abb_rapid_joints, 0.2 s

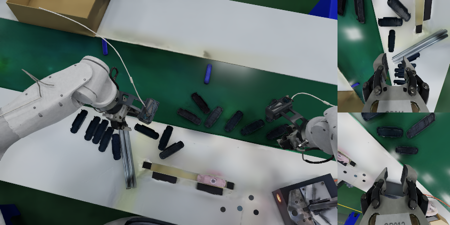R joints 44 -71 -91 -90 35 -28 23, 480 -300 101, 18 18 -97, 71 -71 0, 37. L joints 27 -43 -20 -92 20 -57 -65, 426 166 98, -3 -35 -93, -99 12 -1, 40. Camera 135 -21 975, 37 9 -92, 23 -97 0
T_ROB_R: MoveAbsJ [43.9,-70.9,-91.1,-90.0,34.9,-28.1,22.7], vmax, fine, tool0;
T_ROB_R: g_MoveTo 36.8;
T_ROB_L: MoveAbsJ [27.4,-42.9,-20.2,-92.1,19.6,-57.2,-65.3], vmax, fine, tool0;
T_ROB_L: g_MoveTo 40.3;

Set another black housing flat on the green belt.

T_ROB_R: g_MoveTo 36.7;
T_ROB_L: MoveAbsJ [20.9,-45.8,-11.2,-89.9,21.5,-57.3,-62.3], vmax, fine, tool0;
T_ROB_L: g_MoveTo 39.3;
